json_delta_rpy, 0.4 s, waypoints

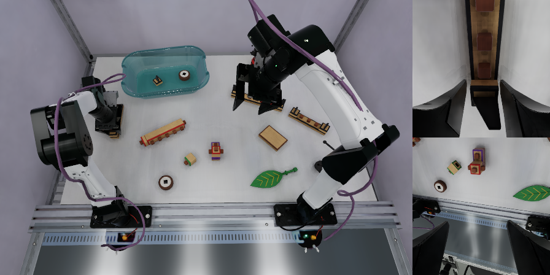R 240 -98 297, 22 29 -93, -1 -95 -30, 73. L 329 386 20, 26 1 -97, 2 -100 -1, 43. Camera -165 17 872, 48 0 -88, -1 -100 -1

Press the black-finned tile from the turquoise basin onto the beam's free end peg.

{"right": {"position": {"x": -0.2, "y": -0.1, "z": -0.2}, "grip": 0.86}, "left": {"position": {"x": 2.5, "y": 1.4, "z": 34.1}, "rotation": {"roll": 0.3, "pitch": -1.5, "yaw": -0.4}, "grip": 0.20}}
